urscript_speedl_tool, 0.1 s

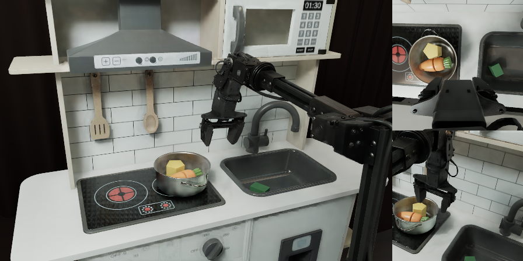R 55 278 629, -14 98 12, 91 8 41, 49. Camera 457, 1 39 92, 100 -3 0

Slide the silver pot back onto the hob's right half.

speedl(in_tool([0.000, 0.000, 0.000, 0.00, 0.00, 0.00]), a=5)
rq_move(0)
